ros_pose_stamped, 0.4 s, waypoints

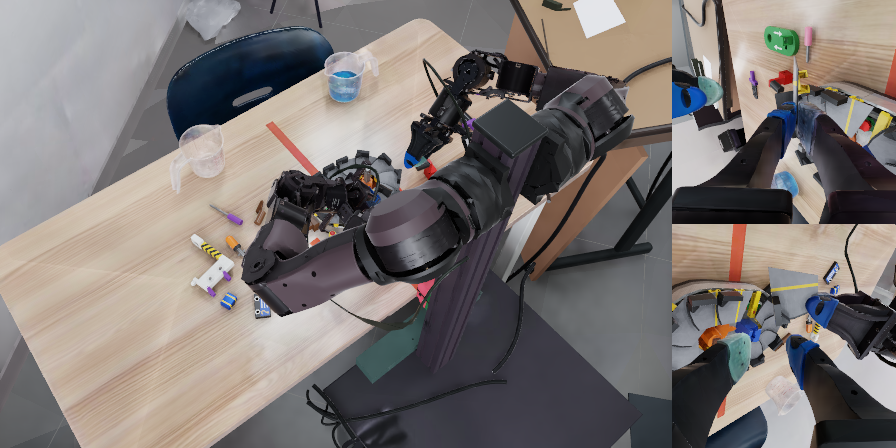R 234 -75 178, -7 67 -74, -24 71 66, 24. L 228 11 143, -16 -80 -58, 3 59 -81, 1. Camera -261 462 1105, 43 -31 -85, -59 -81 0
right_pose: {position: {x: 0.2339, y: -0.0750, z: 0.1778}, orientation: {x: -0.127, y: 0.925, z: 0.358, w: 0.013}}
right_gripper: {position: 0.0240}
left_pose: {position: {x: 0.2285, y: 0.0113, z: 0.1431}, orientation: {x: -0.049, y: -0.888, z: 0.452, w: 0.064}}
left_gripper: {position: 0.0012}

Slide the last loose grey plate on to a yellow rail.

right_pose: {position: {x: 0.2381, y: -0.0653, z: 0.1818}, orientation: {x: -0.151, y: 0.949, z: 0.275, w: -0.016}}
right_gripper: {position: 0.0228}
left_pose: {position: {x: 0.2285, y: 0.0059, z: 0.1477}, orientation: {x: -0.123, y: -0.887, z: 0.441, w: 0.064}}
left_gripper: {position: 0.0000}
